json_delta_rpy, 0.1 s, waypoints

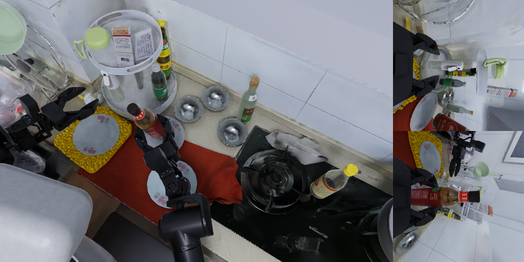R 451 114 189, 58 81 -14, 81 -54 24, 59. L 449 371 139, 97 -18 -18, -18 -98 0, 67. Camera 175 -227 974, 37 22 -90, 52 -86 0

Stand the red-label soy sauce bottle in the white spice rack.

{"right": {"position": {"x": 2.5, "y": 24.9, "z": 0.0}, "rotation": {"roll": 1.3, "pitch": 0.0, "yaw": -0.3}, "grip": 0.21}, "left": {"position": {"x": 0.7, "y": -0.5, "z": 0.0}, "rotation": {"roll": 0.0, "pitch": 0.1, "yaw": 0.0}, "grip": 0.73}}
